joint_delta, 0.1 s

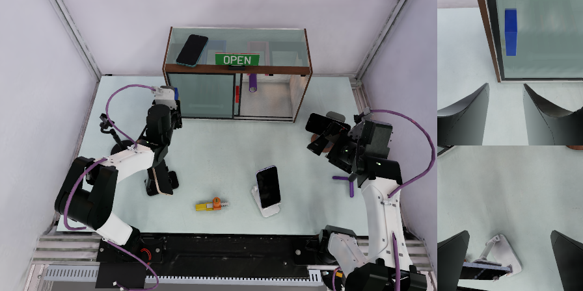R joints -12 54 49 -40 -21 23, 260 -285 193, 72 21 -66, -21 -84 -50, 86. L joints -21 91 45 30 -19 -4, 444 193 159, 97 -2 -25, -3 -100 -1, 36. Camera -169 6 955, 51 2 -86, 2 -100 -2

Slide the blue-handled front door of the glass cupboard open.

L505496517522509510499
